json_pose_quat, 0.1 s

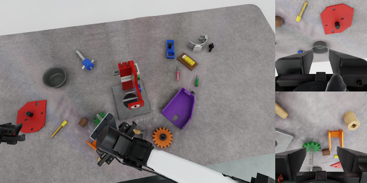R 266 78 94, 35 36 -86, -64 76 6, 62. L 344 368 179, 55 -13 -82, 24 97 0, 30. Camera 162 1 748, 38 -6 -92, -16 -99 0
{"right": {"position": [0.266, 0.078, 0.094], "rotation": [0.233, -0.324, 0.910, 0.115], "gripper": 0.062}, "left": {"position": [0.344, 0.368, 0.179], "rotation": [0.294, 0.114, 0.948, -0.033], "gripper": 0.030}}

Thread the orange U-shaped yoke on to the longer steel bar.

{"right": {"position": [0.267, 0.078, 0.093], "rotation": [0.233, -0.323, 0.910, 0.114], "gripper": 0.063}, "left": {"position": [0.337, 0.368, 0.198], "rotation": [0.346, 0.038, 0.935, -0.072], "gripper": 0.031}}
